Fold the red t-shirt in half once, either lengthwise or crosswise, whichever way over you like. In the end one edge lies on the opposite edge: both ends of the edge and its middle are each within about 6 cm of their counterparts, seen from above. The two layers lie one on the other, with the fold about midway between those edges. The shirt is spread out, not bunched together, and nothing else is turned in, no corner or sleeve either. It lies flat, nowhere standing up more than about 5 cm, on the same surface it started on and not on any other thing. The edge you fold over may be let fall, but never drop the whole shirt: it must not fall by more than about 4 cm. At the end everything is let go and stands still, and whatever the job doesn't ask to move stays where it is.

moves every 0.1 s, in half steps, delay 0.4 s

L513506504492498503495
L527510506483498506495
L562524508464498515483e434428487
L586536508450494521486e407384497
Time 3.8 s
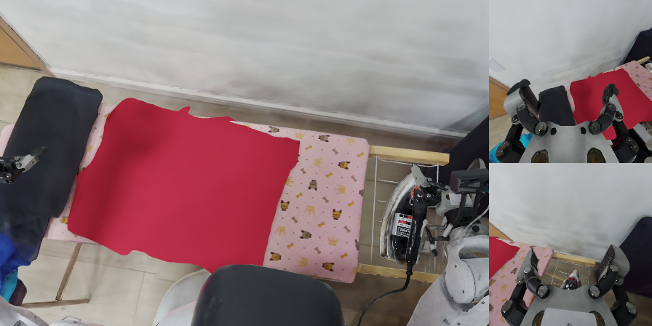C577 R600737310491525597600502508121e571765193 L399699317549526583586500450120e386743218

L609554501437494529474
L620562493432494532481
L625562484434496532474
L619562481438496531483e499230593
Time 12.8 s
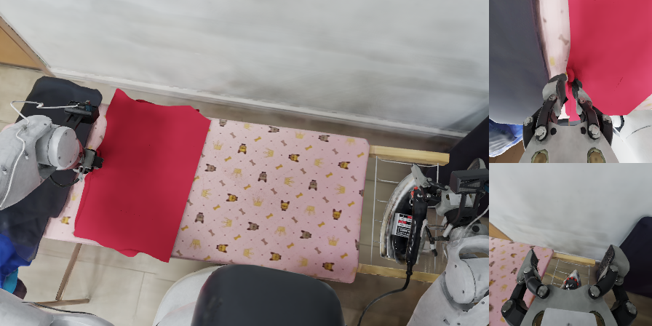C577 R600737310491525597600502508121e571765193 L408778316507599507598494482009e380663256

L500500502500498500520
L500500502500498500520
L500500500500500500516
hold
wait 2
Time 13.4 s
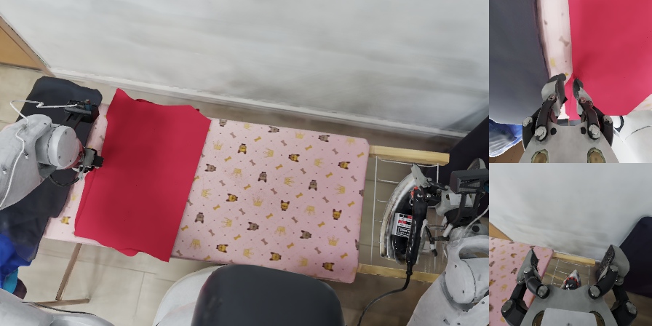C577 R600737310491525597600502508121e571765193 L408777317507599508598494483018e380663256

hold
L500490498500500500507
L500478498500500500507
L496452501500500500517
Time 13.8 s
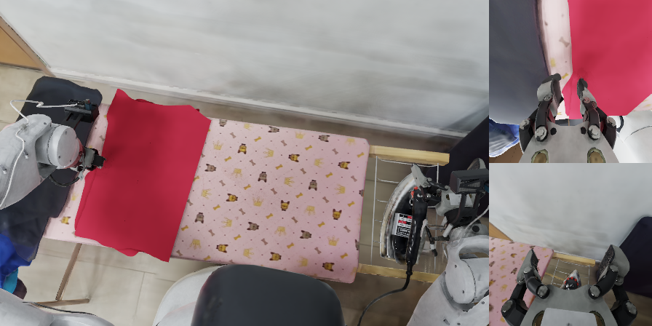C577 R600737310491525597600502508121e571765193 L408777317507599508598494483027e380663256

L494432503500500502514
L487412508502500500525
L481402509502500500519
L476410514504498499524
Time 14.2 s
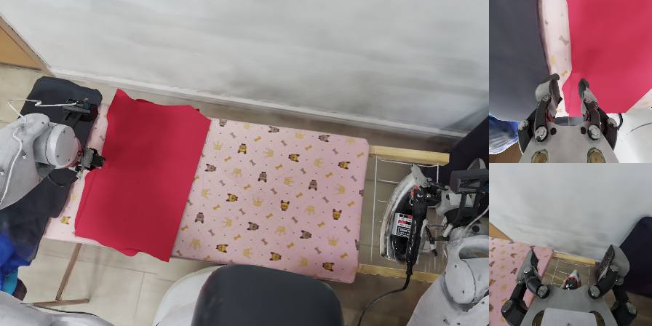C577 R600737310491525597600502508121e571765193 L408774317507599507598494483036e380662254

L472420516504498499515e487494465
L475446512502498500512e489502477
L485468510502500500506
L495486505
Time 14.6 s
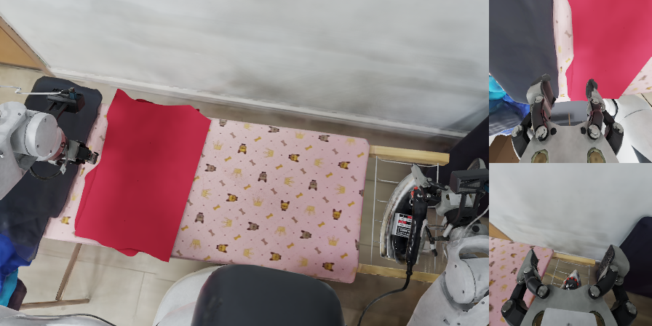C577 R600737310491525597600502508121e571765193 L405757317507600507598494482065e378657247

L496494503
hold
hold
hold
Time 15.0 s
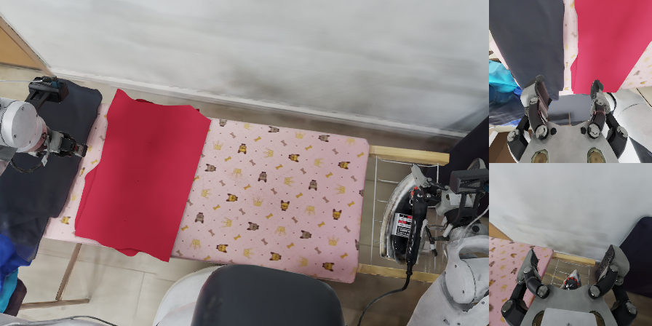C577 R600737310491525597600502508121e571765193 L401748318507599508598494483079e377656243

hold
hold
hold
hold
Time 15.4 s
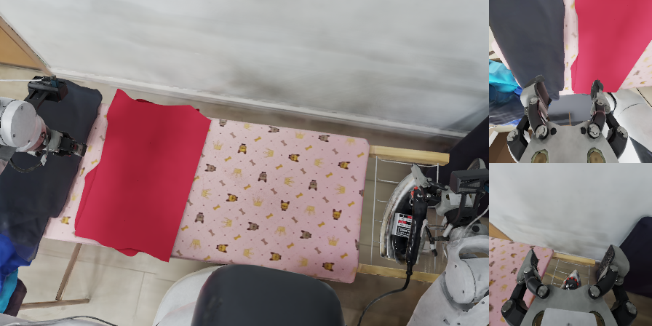C577 R600737310491525597600502508121e571765193 L401747319507599508598495482080e377656243

hold
hold
hold
hold
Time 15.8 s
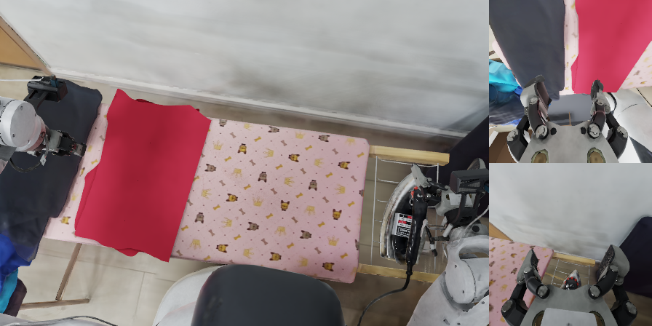C577 R600737310491525597600502508121e571765193 L401747319507599508598495483080e377656243

hold
hold
hold
hold
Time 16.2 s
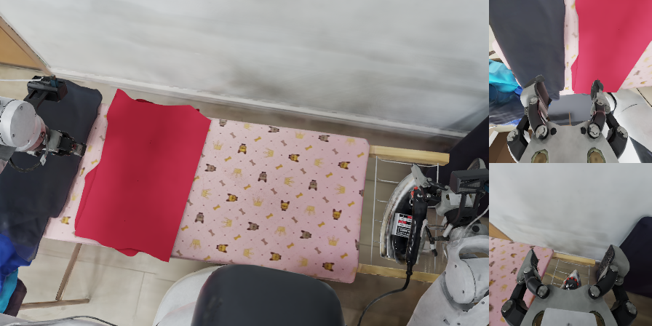C577 R600737310491525597600502508121e571765193 L401747319507599508598495483080e377656243

done
